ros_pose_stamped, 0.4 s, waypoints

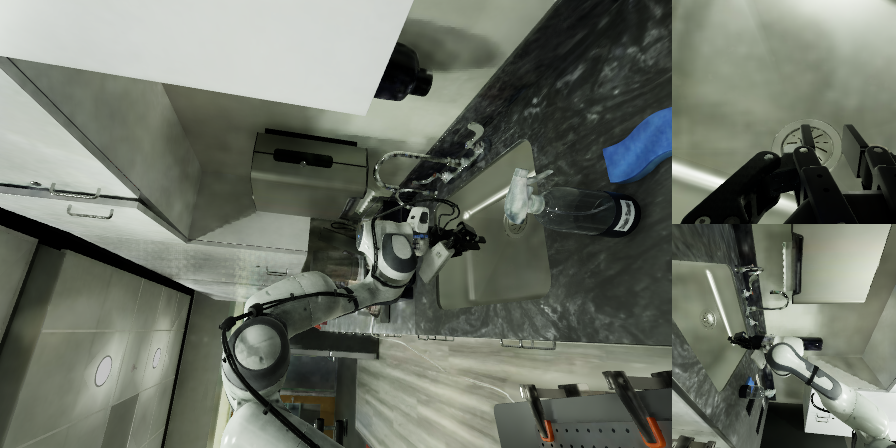R 579 109 28, 6 3 -100, -18 98 2, 29. Camera 130 -600 555, 54 83 -14, 2 -18 -98
pose: {position: {x: 0.5794, y: 0.1089, z: 0.0283}, orientation: {x: -0.090, y: 0.995, z: 0.014, w: 0.033}}
gripper: {position: 0.0288}

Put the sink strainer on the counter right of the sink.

pose: {position: {x: 0.6933, y: 0.1399, z: -0.1070}, orientation: {x: -0.092, y: 0.993, z: 0.008, w: 0.076}}
gripper: {position: 0.0284}
